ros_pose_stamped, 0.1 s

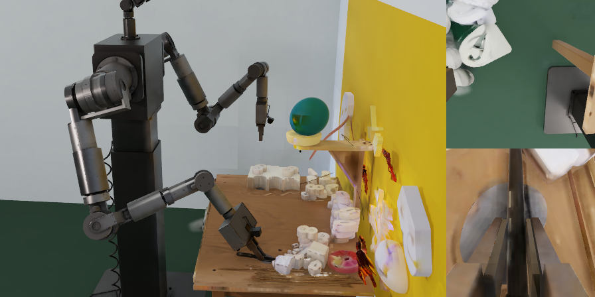R 487 -391 17, 61 -12 -78, -20 -98 0, 10. L 456 410 141, 1 -4 -100, -2 -100 4, 80. Camera 522 -1838 896, -10 93 -34, 99 10 0
right_pose: {position: {x: 0.4868, y: -0.3913, z: 0.0173}, orientation: {x: 0.939, y: -0.094, z: 0.329, w: 0.031}}
right_gripper: {position: 0.0102}
left_pose: {position: {x: 0.4563, y: 0.4100, z: 0.1407}, orientation: {x: 1.000, y: -0.008, z: 0.006, w: 0.020}}
left_gripper: {position: 0.0800}

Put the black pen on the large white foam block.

right_pose: {position: {x: 0.4764, y: -0.3885, z: 0.0346}, orientation: {x: 0.939, y: -0.093, z: 0.330, w: 0.031}}
right_gripper: {position: 0.0045}
left_pose: {position: {x: 0.4565, y: 0.4099, z: 0.1409}, orientation: {x: 1.000, y: -0.008, z: 0.006, w: 0.020}}
